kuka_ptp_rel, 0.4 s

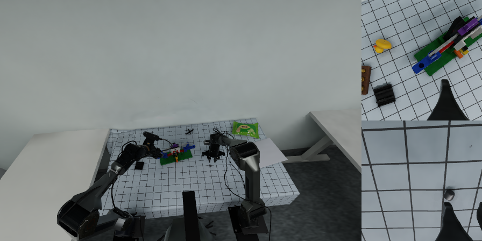R joints 16 121 -70 5 52 14, 324 -199 64, -15 1 -99, -6 -100 0, 28. L joints -26 74 -57 0 43 -1, 303 148 270, 48 -25 -84, -45 -89 1, 39. Camera -113 7 984, 66 -1 -75, -5 -100 -3

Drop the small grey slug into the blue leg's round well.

R: PTP_REL {A1 0.06, A2 0.03, A3 -0.11, A4 -0.14, A5 0.07, A6 0.05}
R: GRIP(29.0)
L: PTP_REL {A1 0.00, A2 0.07, A3 -0.03, A4 0.01, A5 -0.11, A6 -0.15}
L: GRIP(39.2)
